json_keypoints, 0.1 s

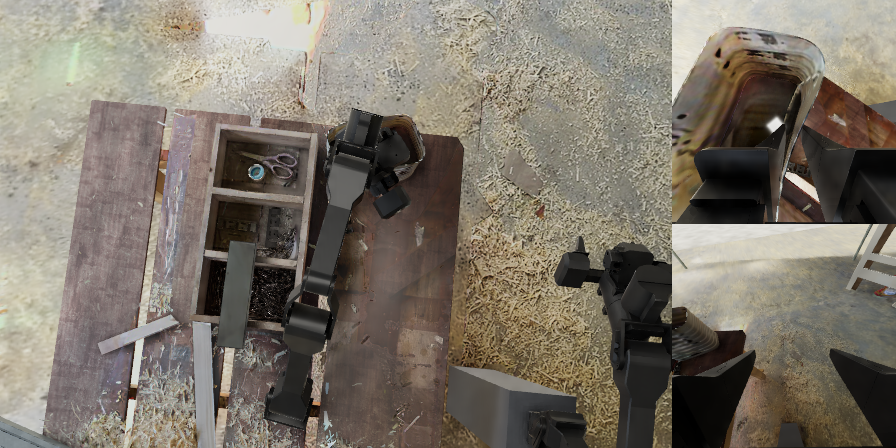R 351 -262 294, 77 -1 -64, -2 -100 -1, 86. L 479 120 147, 23 -37 -90, -82 -58 3, 15. Camera 186 195 1480, 13 1 -99, 10 -100 1
{"right": {"points": [258.7, -261.6, 371.0, 352.0, -209.4, 295.0, 349.9, -315.4, 293.6]}, "left": {"points": [450.7, 164.6, 254.7, 464.5, 109.6, 147.5, 493.2, 130.0, 146.5]}}

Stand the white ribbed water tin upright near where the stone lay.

{"right": {"points": [258.7, -261.6, 370.8, 351.9, -209.4, 294.7, 349.8, -315.3, 293.3]}, "left": {"points": [450.8, 165.9, 254.4, 470.6, 115.6, 146.8, 486.9, 127.2, 146.2]}}
